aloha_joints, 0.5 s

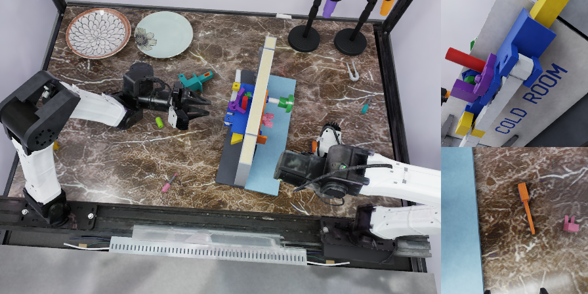R joints 78 68 55 -76 33 88, 135 -253 159, 52 -13 -85, -25 -97 -1, 30. L joints -36 113 50 49 54 70, 288 25 135, -2 -99 -14, -53 12 -84, 28. Camera -156 -26 926, 39 1 -92, 6 -100 2
[-0.624, 1.976, 0.872, 0.851, 0.944, 1.217, 0.30, 1.355, 1.185, 0.959, -1.318, 0.578, 1.541, 0.32]

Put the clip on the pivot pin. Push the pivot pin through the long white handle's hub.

[-0.666, 1.778, 0.790, 0.547, 0.818, 0.946, 0.29, 1.187, 1.112, 0.727, -1.325, 0.518, 1.854, 0.33]
